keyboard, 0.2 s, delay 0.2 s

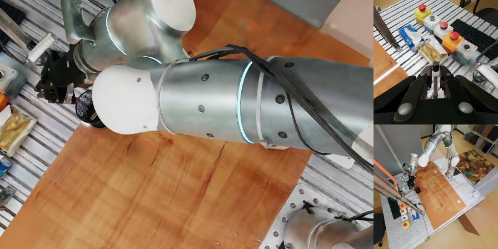R -328 828 229, -73 67 -15, -21 0 98, 10. Camera 1069, 0 98 18, 100 0 0

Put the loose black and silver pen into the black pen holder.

> d4 f11 w1 x10
